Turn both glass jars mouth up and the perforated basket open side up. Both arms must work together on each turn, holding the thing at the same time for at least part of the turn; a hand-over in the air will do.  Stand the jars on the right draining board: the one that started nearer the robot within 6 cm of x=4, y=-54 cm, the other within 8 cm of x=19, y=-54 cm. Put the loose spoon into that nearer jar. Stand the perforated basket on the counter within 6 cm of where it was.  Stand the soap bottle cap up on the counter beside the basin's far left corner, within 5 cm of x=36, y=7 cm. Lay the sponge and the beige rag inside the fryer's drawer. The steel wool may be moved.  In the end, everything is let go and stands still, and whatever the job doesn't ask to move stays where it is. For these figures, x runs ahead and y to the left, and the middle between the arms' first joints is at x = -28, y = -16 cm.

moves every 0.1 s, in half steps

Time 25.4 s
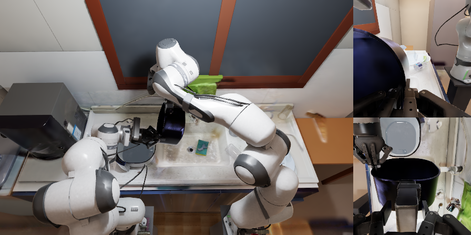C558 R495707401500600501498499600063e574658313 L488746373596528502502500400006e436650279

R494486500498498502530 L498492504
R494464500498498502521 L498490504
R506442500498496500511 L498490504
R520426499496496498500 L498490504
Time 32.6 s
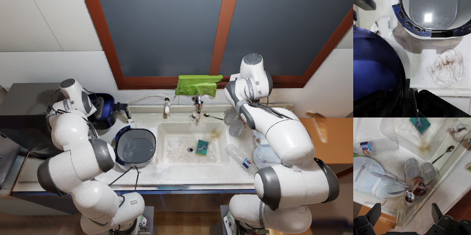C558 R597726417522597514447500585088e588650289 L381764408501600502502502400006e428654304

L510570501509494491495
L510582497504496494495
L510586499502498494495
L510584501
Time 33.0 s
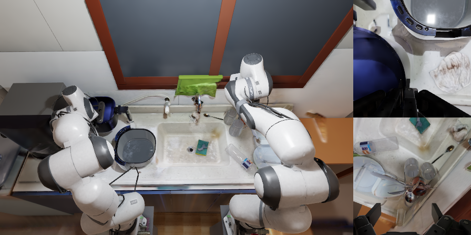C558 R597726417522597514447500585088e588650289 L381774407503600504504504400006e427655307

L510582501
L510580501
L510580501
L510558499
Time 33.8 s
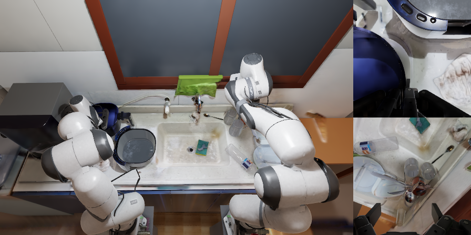C558 R597726418522597514447500585088e588650289 L381791408503600504503504400006e424659315

L508538497
L508532497
L508526497
L508524497
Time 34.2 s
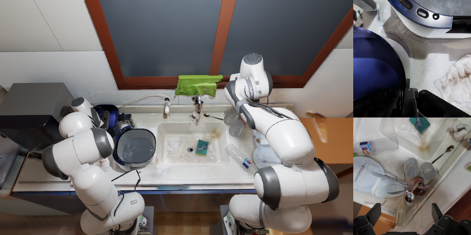C558 R597726418522597514447500585088e588650289 L381796408503600504503504400006e423661318

L508524497
L508524495
L508520495
L511518493
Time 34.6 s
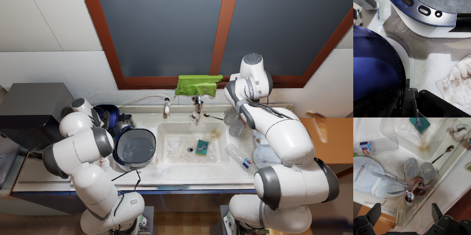C558 R597726418522597514447500585088e588650289 L381798408503600504503504400005e422662319

L511514493500498496535
L511514493500498496535
L511514491500498496533
L511514489500498496523
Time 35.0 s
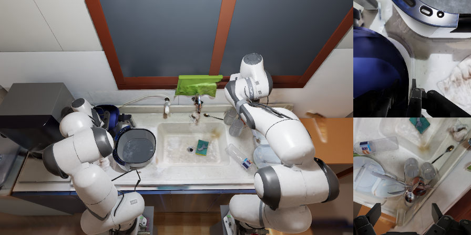C558 R597726418522597514447500585088e588650289 L381798409504600505504505400030e422662319

L509514487498498496514
L507514486498498498505
L505510490
L502506496
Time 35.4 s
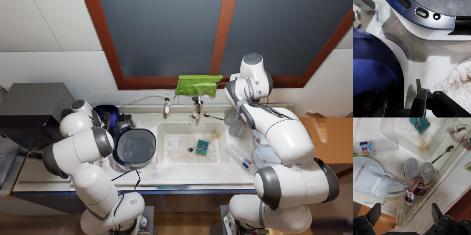C558 R597726418522597514447500585088e588650289 L382799407505600505505504400041e422662319

hold
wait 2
L500480502
L500460502
L506430500
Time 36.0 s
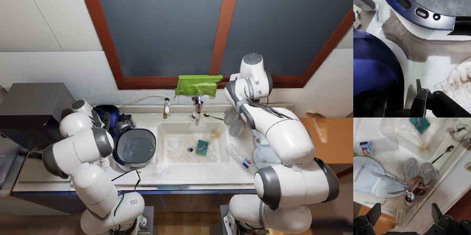C558 R597726418522597514447500585088e588650289 L382798408505600505505505400041e423661318

L512402495
L531400484500502500500
L548410473498504502500
L563428462498504502500
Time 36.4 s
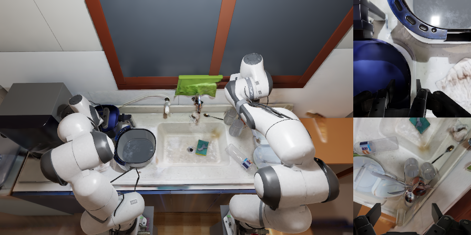C558 R597726418522597514447500585088e588650289 L385786409505600508503508400041e426657311

L571444453496506504500
L572450449496506504540
L570450446496504506540
L568450448498504506540
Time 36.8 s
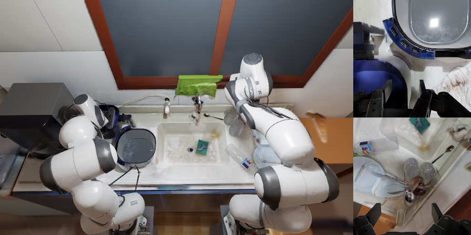C558 R597726418522597514447500585088e588650289 L396780406505599509499509400057e430654303

L568448448498504506531
L568450448498504506522
L568454448498504506513
L569460452498504506505
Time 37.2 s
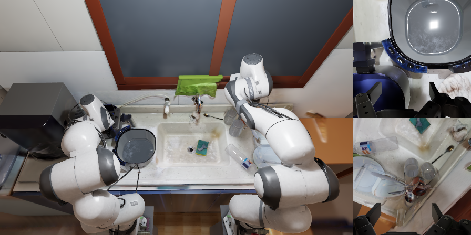C558 R597726418522597514447500585088e588650289 L406775402504599511496511401084e434651294

L571466455497504508500
L573474459497504508500
L573480461497504508500
L572486465500506506500
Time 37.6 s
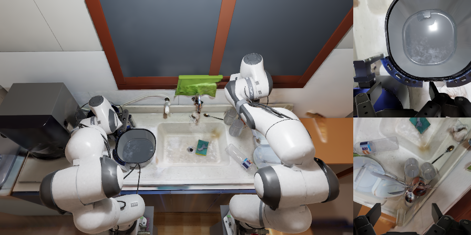C558 R597726417522597514447500585088e588650289 L417773399503599511492511401084e438650288

L572490469500506506500
L578494473501506508500
L586496478503504508500
L590496478503506508500
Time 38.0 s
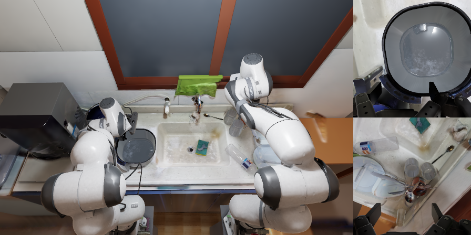C558 R597726417522597514447500585088e588650289 L428773396503599511489511401084e440650284

L567494480503504508500
L565494482505504508500
L567494482505504508500
L579496483505504508500
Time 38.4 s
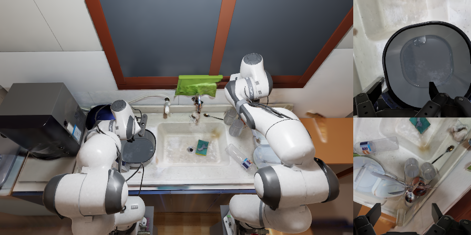C558 R597726417522597514447500585088e588650289 L440774395502599513485513402084e442650282

L563496484503504508500
L567496484505504508500
L569496487505504508500
L579496485505506508500
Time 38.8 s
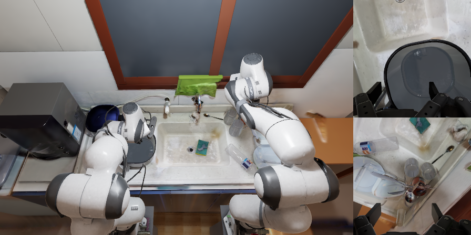C558 R597726417522597514447500585088e588650289 L454775393500599514481514403084e444650280

L563494486506504506500
L561494488506504506500
L557494490506504506500
L563496488506504506500
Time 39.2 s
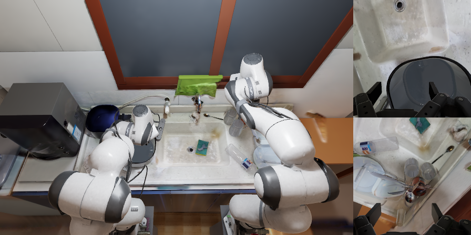C558 R597726417522597514447500585088e588650289 L464775392500599516478515404084e445650280

L569496489506504506500
L573498489506504506500
L573500491506504506500
L573500493506504506500
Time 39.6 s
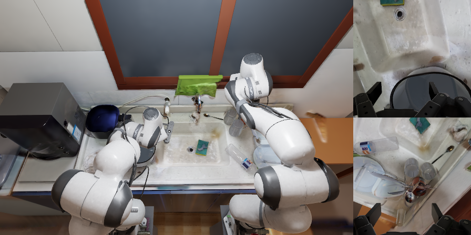C558 R597726417522597514447500585088e588650289 L476775389499598518474517405084e447650279

L574502495506504506500
L576504497506504506500
L580502501504506504500
L582502503504506504500
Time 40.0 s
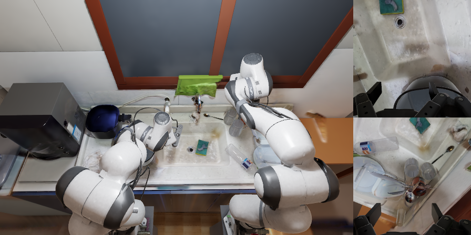C558 R597726417522597514447500585088e588650289 L485776387497598520471518406084e448651280

L584502506504506504500
L584502504504504504500
L584504502504504504500
L584504500504506504500
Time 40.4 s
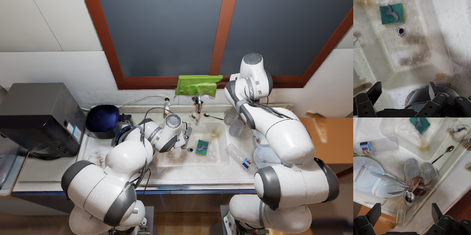C558 R597726417522597514447500585088e588650289 L498777386496597522467520408084e450651283

L582504497504506504500
L583504493506506504500
L581504491506508504500
L581504487506508504500
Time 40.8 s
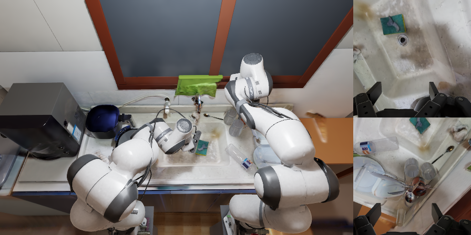C558 R597726417522597514447500585088e588650289 L509779383496597524462521410084e451651287

L581504487506508504500
L579504485506508504500
L579506485506508506500
L579506485506508506500
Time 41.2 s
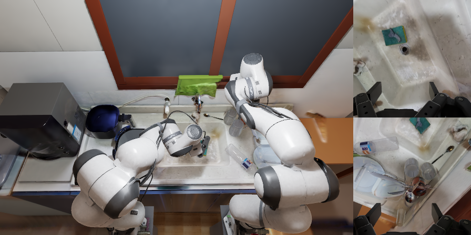C558 R597726417522597514447500585088e588650289 L519780380496596527457523413084e452652290

L577506485506508506500
L575506485505506508500
L575504487505506508500
L575504487505506508500
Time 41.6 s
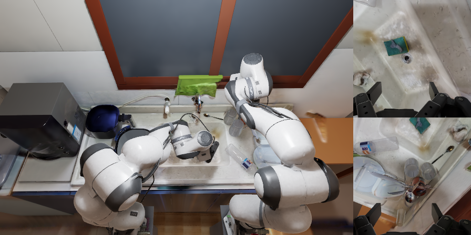C558 R597726417522597514447500585088e588650289 L530781375496595530452524416084e454653295

L577504487505506508500
L575506487505506508500
L577506489507506509500
L577506489507506509500
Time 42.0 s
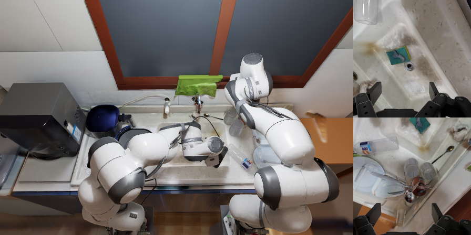C558 R597726417522597514447500585088e588650289 L543783370496595532446525420084e457655302

L577506489507506509500
L577506491507506509500
L577506491509506509500
L583508491509506509500
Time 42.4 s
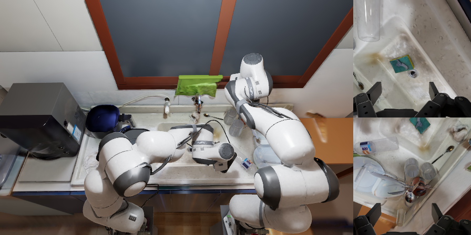C558 R597726417522597514447500585088e588650289 L554784366496594534441526424084e462658307

L589510488511508509500
L595510488511508509500
L574510497509504509500
L570510503509504509500
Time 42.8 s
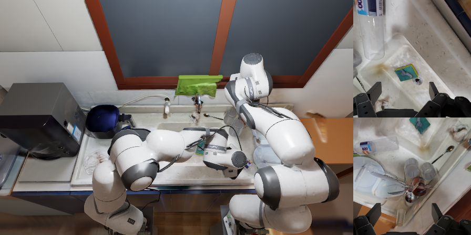C558 R597726417522597514447500585088e588650289 L566785360496593537435526428084e468663312

L566510506510504507500
L572508507512504507500
L574510501514504507500
L578510499513504509500
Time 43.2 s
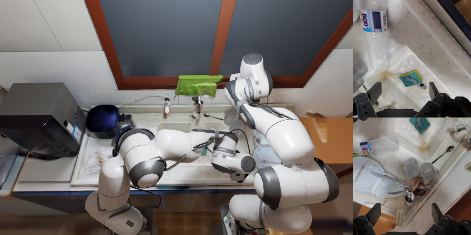C558 R597726417522597514447500585088e588650289 L575786357496592539432526432084e474667315

L580510497513506509500
L580512499514504507500
L580514503514504507500
L578518509512502507500
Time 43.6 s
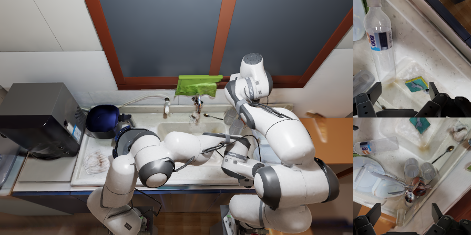C558 R597726417522597514447500585088e588650289 L586788353496591541428526436084e482673317

L579520511512502507500
L579526517512500505500
L579530519512500505500
L579534523510500505500
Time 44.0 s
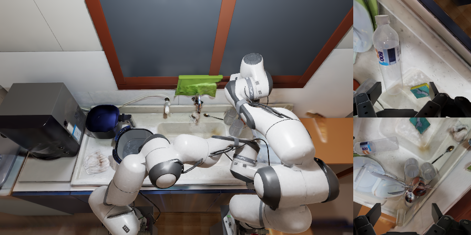C558 R597726417522597514447500585088e588650289 L596791351497591542426526438084e488679318

L577536525510498505500
L572536527510498505500
L566532528510498507500
L558528528510498507500
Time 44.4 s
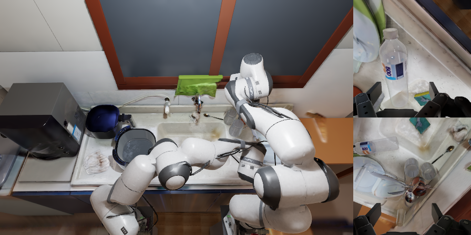C558 R597726417522597514447500585088e588650289 L606797351497591542426526437084e497689318

L542518527510498507500
L534512526512500505500
L528508526512500505500
L524506526512500505500
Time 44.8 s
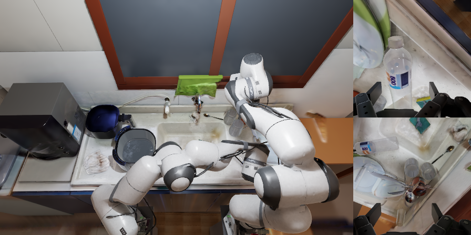C558 R597726417522597514447500585088e588650289 L611800351497591541426526437084e501695318

L522506526512498507500
L522506526512498507500
L522506524512498507500
L523508522512500505500
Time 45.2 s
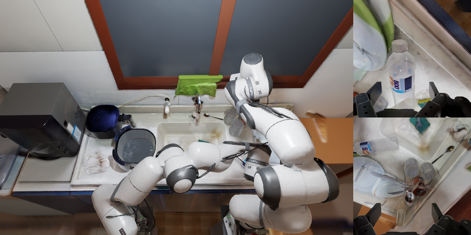C558 R597726417522597514447500585088e588650289 L614801352497591541427526437084e503698317

L515506521512500505500
L509502523512500505500
L505498522512500507500
L503494522512500507500
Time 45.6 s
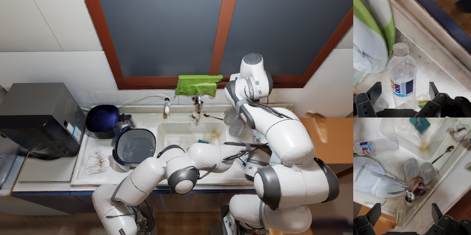C558 R597726417522597514447500585088e588650289 L615802352497591541426526437084e504700317

L503494522512500505500
L501494520512498505500
L501496516510498505500
L501498510506498502500
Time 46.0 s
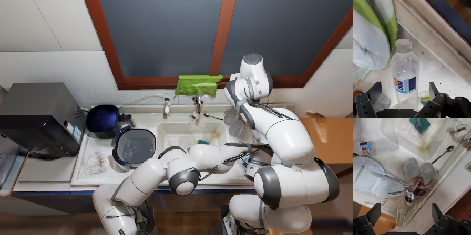C558 R597726417522597514447500585088e588650289 L615801354495589545426527438084e505701316

L502500506
L502502504
hold
hold
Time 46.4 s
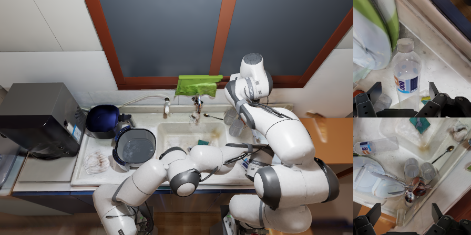C558 R597726417522597514447500585088e588650289 L616801355494589546426527438084e506702315

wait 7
L500508502
L499516508
L501534516
L502548526
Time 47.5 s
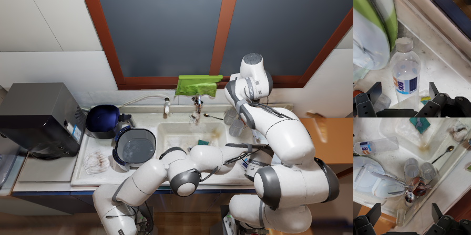C558 R597726417522597514447500585088e588650289 L615803355494589546426527438084e506702315

L506560532
L510566535
L512564535
L512560533
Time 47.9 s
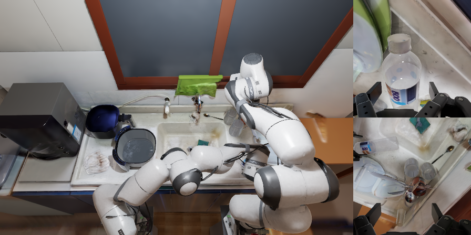C558 R597726417522597514447500585088e588650289 L614811359492588546427526437084e507707317

L514550527
L515540521
L515524515
L515512509
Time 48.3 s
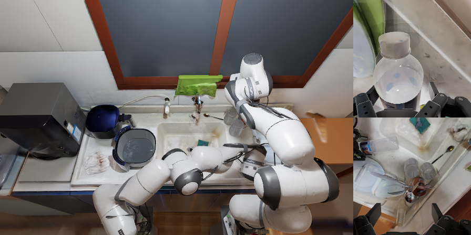C558 R597726417522597514447500585088e588650289 L613818363492589546427526437084e508712318

L516504507
L516502505
L516502503
L512504503
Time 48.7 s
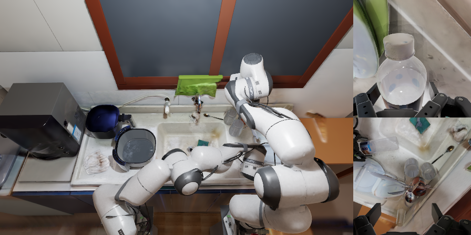C558 R597726417522597514447500585088e588650289 L615818363494589546427527437084e508712318

L506504502500502500460
L504504502500500500460
L502502500500500500460
L502500498500500500460
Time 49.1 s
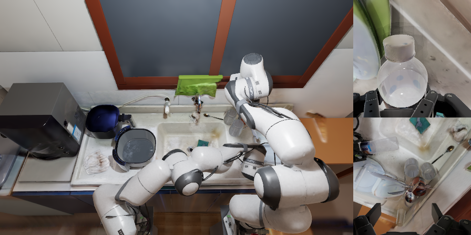C558 R597726417522597514447500585088e588650289 L615818364494589546427528438066e508713318

L500500498500500502460
L498502500500500502460
L494486500500500502460
L492472499
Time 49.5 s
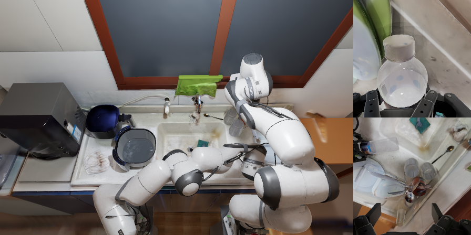C558 R597726417522597514447500585088e588650289 L616818364495589546426528438065e509713318

L476440498
L460408497
L434376496
L408358490
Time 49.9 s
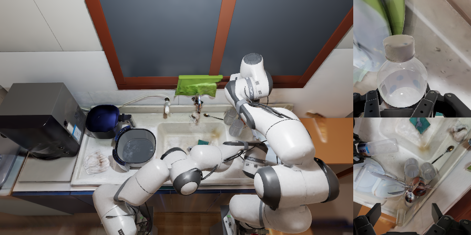C558 R597726417522597514447500585088e588650289 L616809365496588547427530439065e506707318

L413388488498498504490
L421426485498498506490
L435466480498498506490
L449492477496498506490
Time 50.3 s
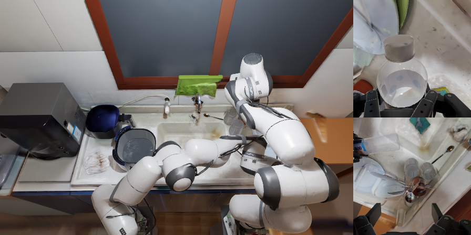C558 R597726417522597514447500585088e588650289 L610797366496588548427530439065e501696319

L459500477496498506490
L465496482496496504490
L471492486
L475492488
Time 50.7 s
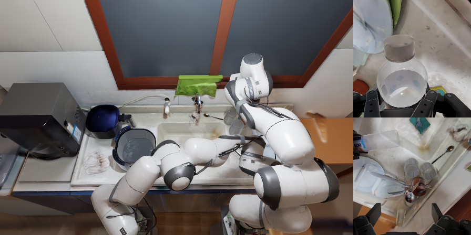C558 R597726417522597514447500585088e588650289 L607797364495589546427528438065e499693319

L481498489
L489504491
L496506494
L500506498
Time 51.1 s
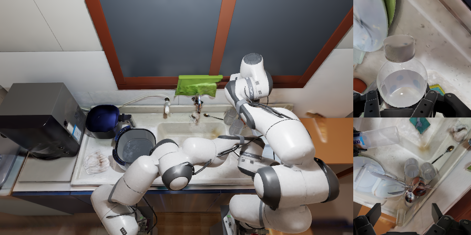C558 R597726417522597514447500585088e588650289 L605797363494589546427527438065e498691319

L504504502
L504502502
L506500504
L506500504
L506500502
L506500502
L506500502
L506502502
L506502500
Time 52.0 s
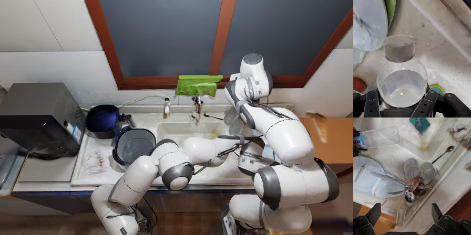C558 R597726417522597514447500585088e588650289 L605796363494588546427527437065e498691319

L504504500
L504506498
L504506498
L504504498
hold
